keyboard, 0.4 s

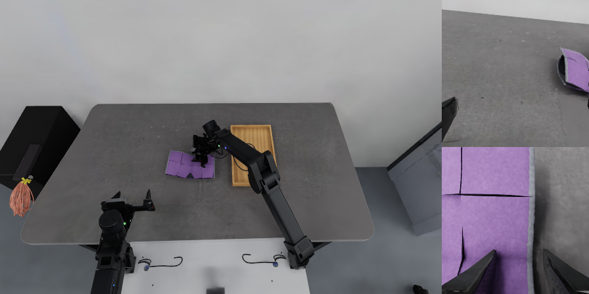R -127 962 573, -67 74 1, 4 2 100, 39. L -333 868 354, 2 31 95, 99 -10 1, 114. Camera 981, 0 84 55, 100 0 0

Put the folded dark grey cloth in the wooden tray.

R> f6
